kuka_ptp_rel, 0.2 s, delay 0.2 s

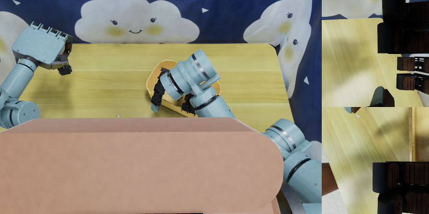R joints 149 -117 -115 -52 -24 99 56, 385 -56 79, -61 46 -65, -28 64 72, 145, tips -78 -43 123, -126 -205 90, -100 -217 86, -14 -81 61, 5 -92 52. L joints -31 106 -117 120 -13 -88 31, 508 274 167, 2 15 -99, 100 9 4, 21, tips -72 82 101, -70 109 105, -48 122 106, -12 82 60, 8 91 52. Camera 8 -14 846, 44 -2 -90, -1 -100 1

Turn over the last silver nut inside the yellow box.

R: PTP_REL {A1 0.09, A2 -0.21, A3 -0.01, A4 0.28, A5 -0.07, A6 -0.04, A7 0.17}
R: GRIP(145.0)
L: GRIP(21.5)
